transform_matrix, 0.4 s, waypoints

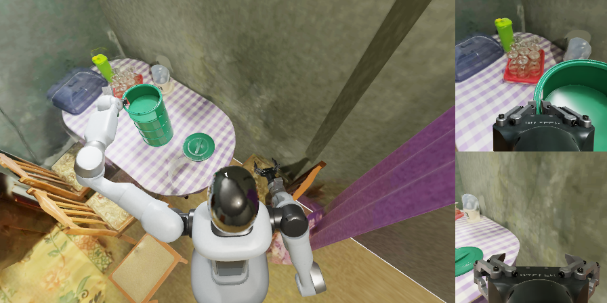R 415 -216 226, 95 16 -27, 16 -99 -3, 102. L 741 571 385, 69 15 -71, 21 -98 0, 10. Camera -190 29 1470, 47 -3 -88, -5 -100 1
right matrix: 0.273 0.158 0.949 0.415 0.017 -0.987 0.160 -0.216 0.962 -0.027 -0.273 0.226; gripper: 0.102
left matrix: 0.692 0.211 0.691 0.741 0.147 -0.978 0.151 0.571 0.707 -0.003 -0.707 0.385; gripper: 0.010

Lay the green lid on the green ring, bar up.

left matrix: 0.696 0.205 0.688 0.741 0.145 -0.979 0.145 0.570 0.703 -0.001 -0.711 0.383; gripper: 0.032
